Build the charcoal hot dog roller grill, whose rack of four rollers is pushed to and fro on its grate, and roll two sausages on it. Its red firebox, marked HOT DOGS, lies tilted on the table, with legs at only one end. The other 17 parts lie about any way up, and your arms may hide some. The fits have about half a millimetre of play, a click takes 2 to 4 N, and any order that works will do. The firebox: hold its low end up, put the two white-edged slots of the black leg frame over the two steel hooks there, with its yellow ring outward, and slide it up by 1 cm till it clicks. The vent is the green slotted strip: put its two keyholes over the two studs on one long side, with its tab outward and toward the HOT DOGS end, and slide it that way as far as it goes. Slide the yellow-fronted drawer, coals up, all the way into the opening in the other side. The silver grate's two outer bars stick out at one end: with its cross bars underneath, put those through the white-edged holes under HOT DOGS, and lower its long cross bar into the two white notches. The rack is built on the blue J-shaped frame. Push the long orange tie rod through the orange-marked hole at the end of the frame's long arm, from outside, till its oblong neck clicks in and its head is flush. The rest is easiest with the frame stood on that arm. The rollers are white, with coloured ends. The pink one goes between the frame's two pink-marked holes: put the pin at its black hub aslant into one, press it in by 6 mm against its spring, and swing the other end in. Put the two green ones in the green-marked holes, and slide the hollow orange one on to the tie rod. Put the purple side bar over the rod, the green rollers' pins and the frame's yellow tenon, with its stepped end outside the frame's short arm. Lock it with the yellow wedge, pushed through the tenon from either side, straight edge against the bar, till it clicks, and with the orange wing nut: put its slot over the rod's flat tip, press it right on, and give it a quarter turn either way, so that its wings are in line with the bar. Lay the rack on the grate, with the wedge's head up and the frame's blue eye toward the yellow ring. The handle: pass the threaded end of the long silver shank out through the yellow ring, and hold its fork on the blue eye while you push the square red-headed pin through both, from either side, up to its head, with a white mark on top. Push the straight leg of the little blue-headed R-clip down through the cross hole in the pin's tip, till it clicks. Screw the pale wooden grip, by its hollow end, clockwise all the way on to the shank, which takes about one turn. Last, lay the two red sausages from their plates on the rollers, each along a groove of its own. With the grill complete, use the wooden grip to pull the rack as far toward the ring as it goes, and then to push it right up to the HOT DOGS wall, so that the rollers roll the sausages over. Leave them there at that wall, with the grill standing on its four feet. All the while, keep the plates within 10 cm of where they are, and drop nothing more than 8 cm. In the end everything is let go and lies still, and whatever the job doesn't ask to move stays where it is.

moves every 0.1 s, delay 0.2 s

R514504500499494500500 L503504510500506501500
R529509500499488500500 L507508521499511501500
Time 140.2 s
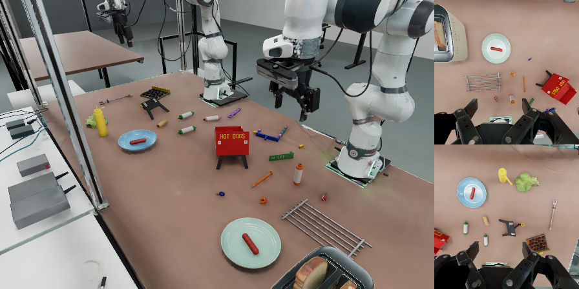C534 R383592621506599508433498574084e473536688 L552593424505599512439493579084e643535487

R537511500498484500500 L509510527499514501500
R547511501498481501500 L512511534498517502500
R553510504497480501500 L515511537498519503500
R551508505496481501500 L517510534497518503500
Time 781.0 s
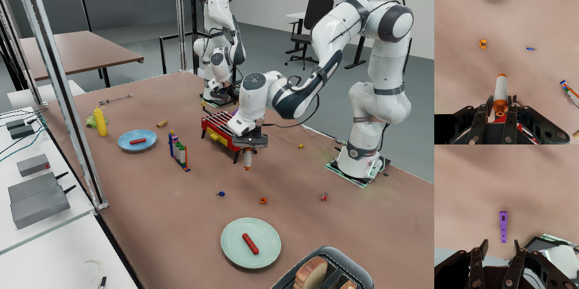C534 R522677633524587544412500547052e498533688 L531658476504594533400501509028e629539490

L456502507501493499490
L455502508501492499490
L453502509502491500490
L447499511502489500490
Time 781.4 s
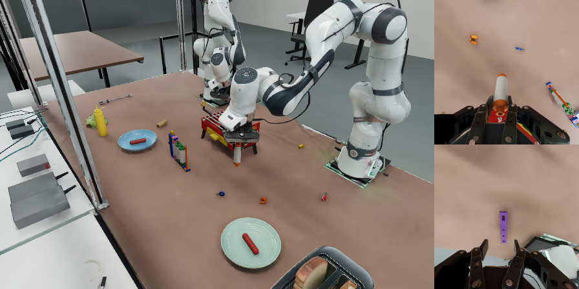C534 R522677633524587544412500547052e498533688 L520655479499594533400499499028e625541490

L457502508501492500490
L455502510502492500490
L453501512502491500490
L448499514503489500490
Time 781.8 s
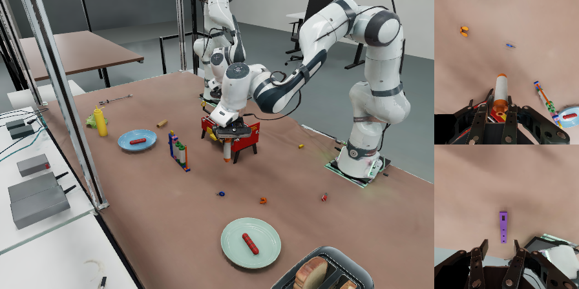C534 R522677633524587544412500547052e498533688 L510652482494594534401498489028e621543490

L457502511502492500490
L456502513502492500490
L454502515503491500490
L449499517504489500490
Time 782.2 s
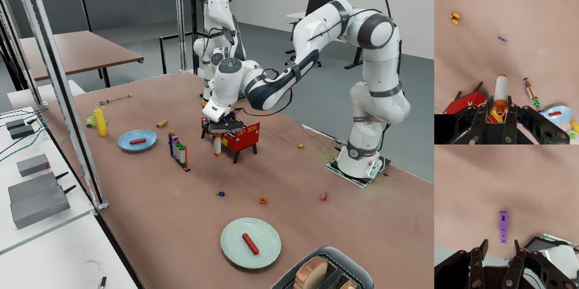C534 R522677633524587544412500547052e498533688 L500648485489593535402496479028e617545490

L458502513503492500490
L457502515504491500490
L455501516504490500490
L452499519505489500490
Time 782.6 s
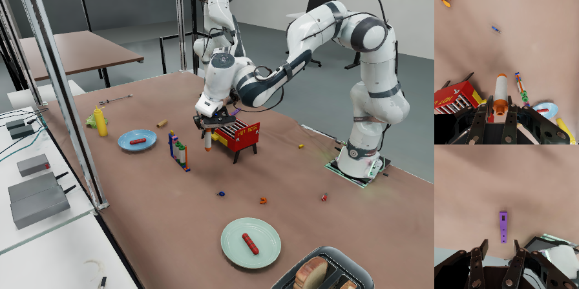C534 R522677633524587544412500547052e498533688 L490644490484592536405496469028e613547490

L449497522505488500490
L450498522506489500490
L455501520505490500490
L460505517505492499490
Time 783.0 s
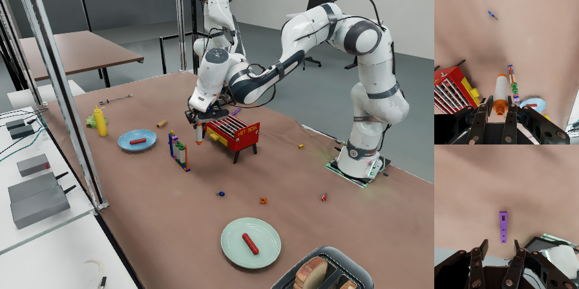C534 R522677633524587544412500547052e498533688 L480639495478590538410496457028e610550491

L464508514504493499490
L468510512504494499490
L475512509503496499490
L479517507502498499490
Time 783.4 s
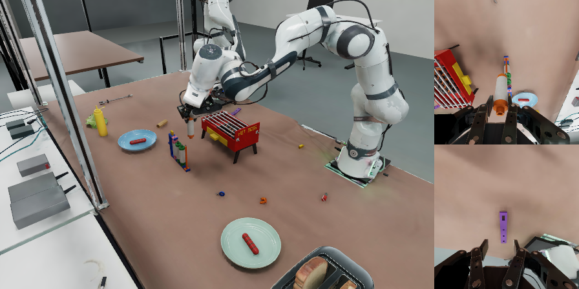C534 R522677633524587544412500547052e498533688 L472636500474588540414498449028e606553492

L481520506501498499490
L482522506
L484523505
L486524505
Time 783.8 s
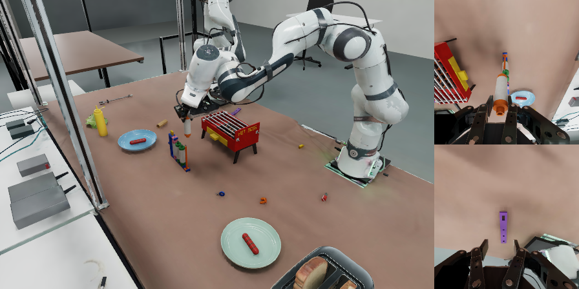C534 R522677633524587544412500547052e498533688 L469636501473587541416499446028e604555492

L487525504
L488522503
L489520503
L489517503
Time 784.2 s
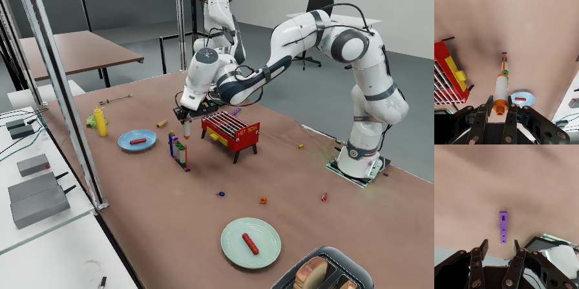C534 R522677633524587544412500547052e498533688 L468639502472587541416499445028e603556492

L490515503
L490515504
L490515504
L490515504
L490515503
L490515503
L490514503
L491511501
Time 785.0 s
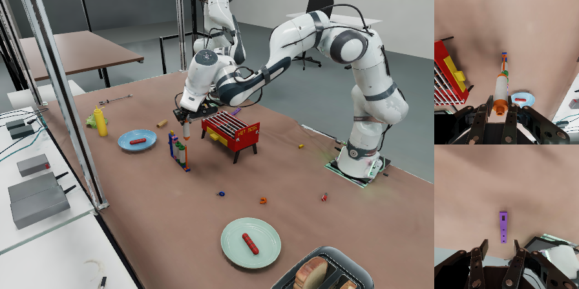C534 R522677633524587544412500547052e498533688 L467640502473587541417500445028e602557492

L494506499
L497502498
L499499497
L501499498
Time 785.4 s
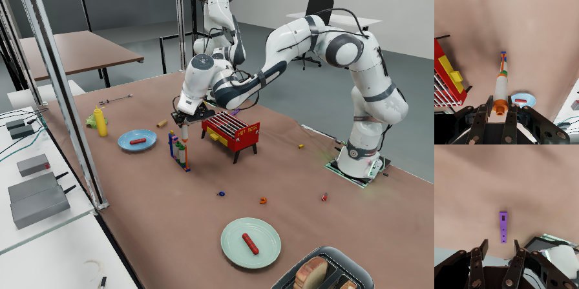C534 R522677633524587544412500547052e498533688 L465644503473587541416500445028e599559492

L501500498
L502500498
L502500498
L502501498
L502500498
L502500498
L502501498
L502500498
L502500498
L502500498
L502500498
L503502499
L503504500500500501490
L504506502
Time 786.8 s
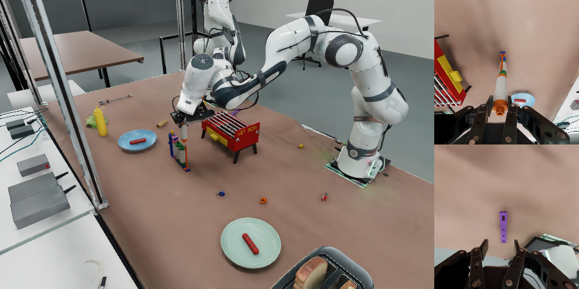C534 R522677633524587544412500547052e498533688 L464643503473587541416500445028e599560492

L505508502499500501490
L507510502
L508510502498501501490
L508508501
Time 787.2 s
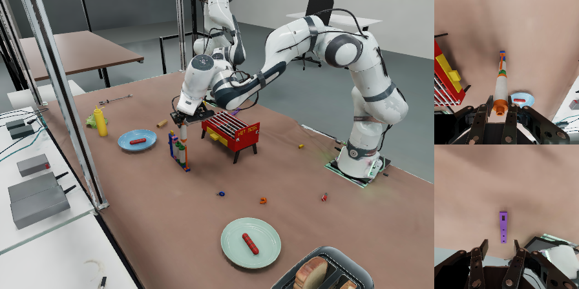C534 R522677633524587544412500547052e498533688 L464644503472587541417499444028e599560492

L508506500
L508504499
L508503499
L508501499
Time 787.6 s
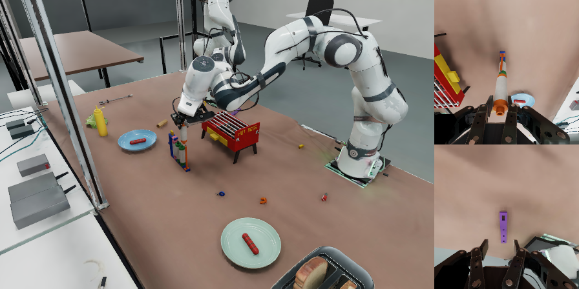C534 R522677633524587544412500547052e498533688 L464646504471587541417499444028e599560493

L507499500
L506497500
L506496500
L506496500
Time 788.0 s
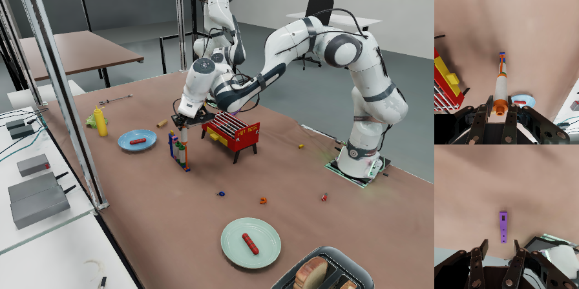C534 R522677633524587544412500547052e498533688 L465647504471587540417498445028e599560493

L506496500
L506497501
L506497501
L506497501
L505497500
L504498500
L504498500
L504499500
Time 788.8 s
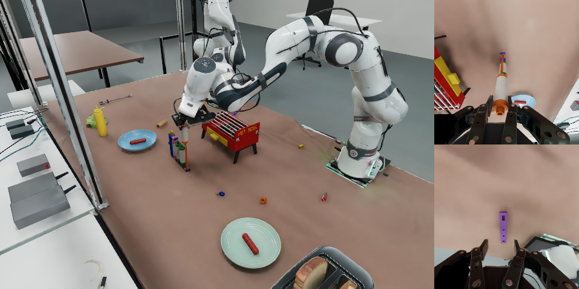C534 R522677633524587544412500547052e498533688 L465647504471587540416498445028e600559493

L504499501
L504498501
L503498501
L503498501
L503498500
L503498500
L503498500
L503498500
L503498501
L503498501
L503499501
L502499500
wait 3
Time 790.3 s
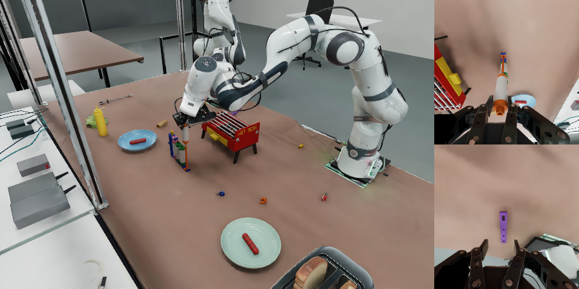C534 R522677633524587544412500547052e498533688 L466646504472587540416498445028e600558493

hold
L499502500
L499504500
L499504500
L499503500
L499502500
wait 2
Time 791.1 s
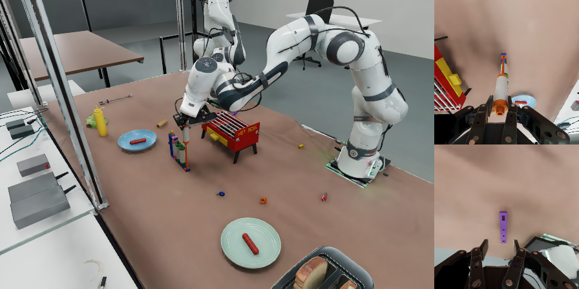C534 R522677633524587544412500547052e498533688 L466647504472587540416498445028e600558493

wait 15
L498499501
L498499501
L498499501
L498499501
L498499501
L498499500
L498499500
L498499500
hold
hold
hold
hold
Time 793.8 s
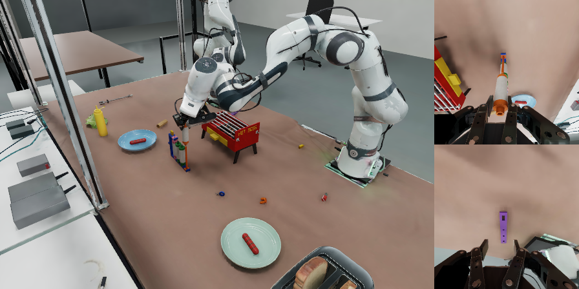C534 R522677633524587544412500547052e498533688 L466647504471587540416498445028e600558493

hold
hold
hold
hold
hold
hold
hold
hold
hold
hold
hold
hold
L502500500
L502500500
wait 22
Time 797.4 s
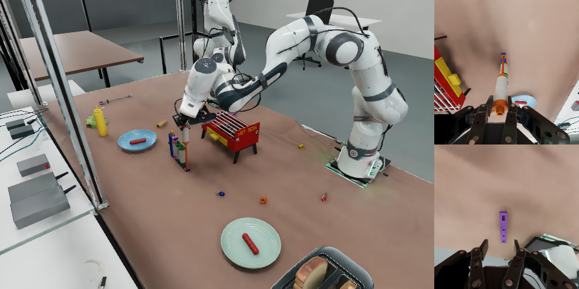C534 R522677633524587544412500547052e498533688 L466647504472587540416498445028e600559493

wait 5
L499502499
L499503499
L499503499
L498503500
L498502500
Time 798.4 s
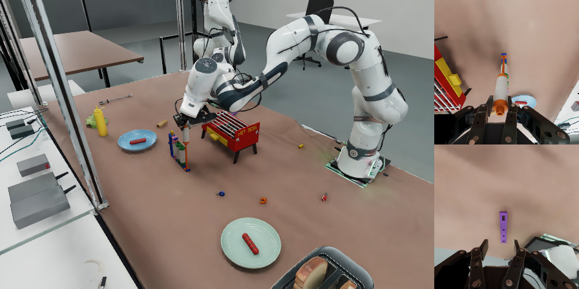C534 R522677633524587544412500547052e498533688 L466647504472587540416498445028e600558493

L498501500
L497501500
L497501500
L497501500
L497501500
L497501500
L497501500
L497501500
L497501499
L497501499
L497501499
L497501500
L498501500
L498502500
L498502500
L498502500
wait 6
L498501500
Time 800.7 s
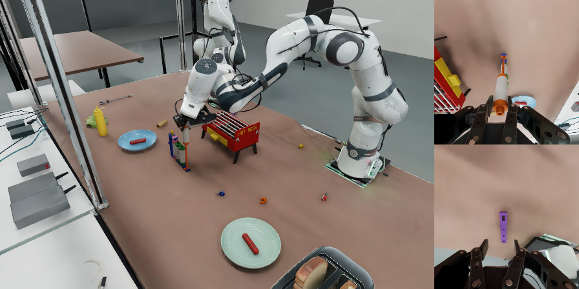C534 R522677633524587544412500547052e498533688 L466648504472587540417498445028e600559493

L498502500
L498502500
hold
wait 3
L499501500
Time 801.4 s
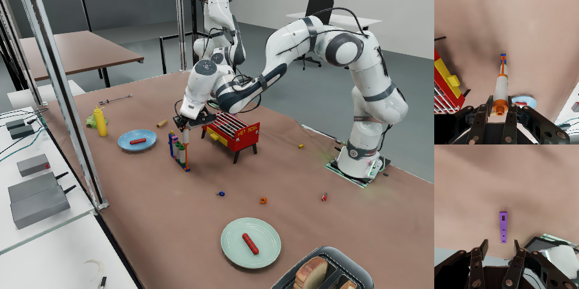C534 R522677633524587544412500547052e498533688 L466649504472587540416498445028e600559493

L500504501
L500504501
L500503501
hold
hold
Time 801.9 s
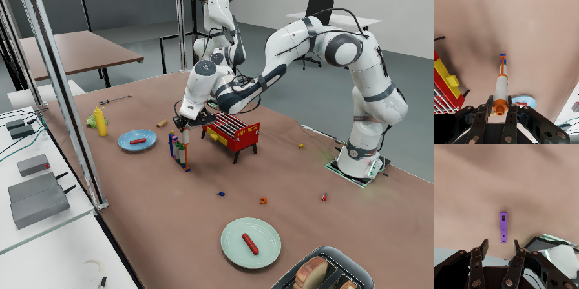C534 R522677633524587544412500547052e498533688 L466649504472587540416498445028e599559493

hold
L500502500
L500504500
L501504499
L501504499
L501502500
hold
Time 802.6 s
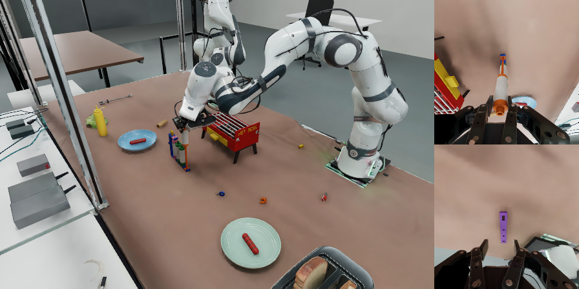C534 R522677633524587544412500547052e498533688 L466650504472587540416498445028e599560493

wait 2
L501503500
L502505500
L502505500
L502504500
L502503500
L502502500
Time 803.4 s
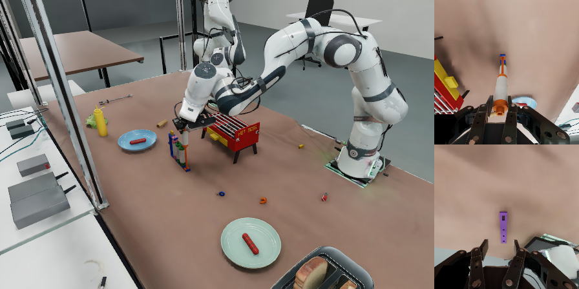C534 R522677633524587544412500547052e498533688 L465651504471587540416498445028e599560493

L502501500
L502501500
L502501500
L502501500
L502501500
L502501500
L502501500
L502501500
L502501500
L502500500
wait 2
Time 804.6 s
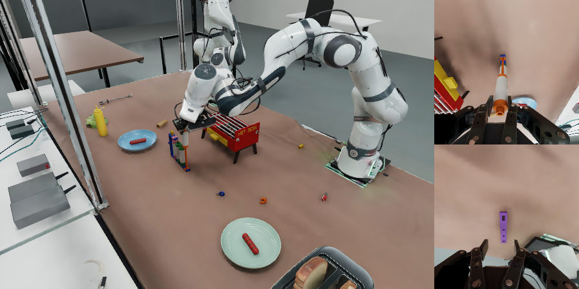C534 R522677633524587544412500547052e498533688 L465652504471587540416498445028e599560493

L501499500
L501499500
L501499500
L501499500
L501498500
L501498500
L501498500
L501498500
L501498500
L502499500
L502500500
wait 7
L501505499
L500510499
L499516499
